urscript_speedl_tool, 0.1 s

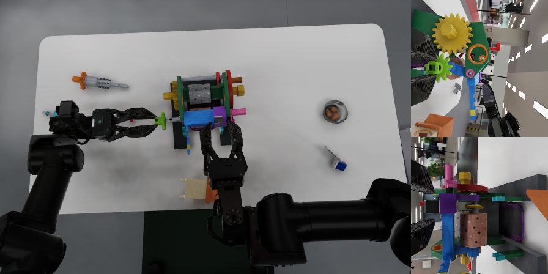R 28 667 147, -8 42 90, -100 0 -9, 38. L -152 749 170, 100 0 7, 7 -14 -99, 20. Camera 867, -1 99 17, 100 1 0

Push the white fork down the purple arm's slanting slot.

speedl(in_tool([0.000, 0.000, 0.000, 0.00, 0.00, 0.00]), a=5) # right
rq_move(149) # right
speedl(in_tool([-0.002, 0.001, 0.024, -0.03, 0.00, 0.24]), a=5) # left
rq_move(238) # left
